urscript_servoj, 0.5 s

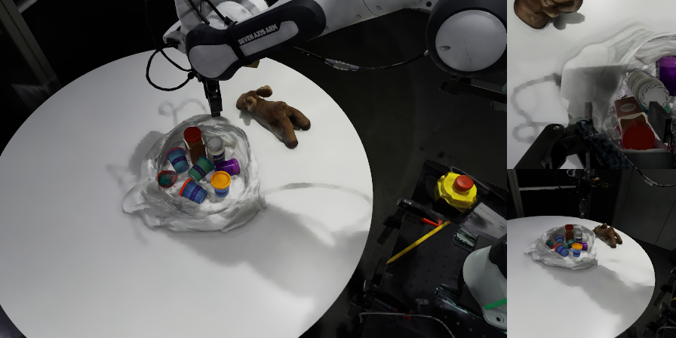R joints -11 42 10 -83 -10 126 -43, 723 -44 159, 0 -3 -100, -71 71 -2, 59. Camera 304 468 866, 28 -47 -84, -86 -51 0
servoj([-0.1887, 0.7306, 0.1725, -1.4528, -0.1708, 2.1964, -0.7578])
rq_move(85)

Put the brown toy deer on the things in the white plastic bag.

servoj([-0.2477, 0.6181, 0.0975, -1.6376, -0.0662, 2.2739, -0.4835])
rq_move(10)
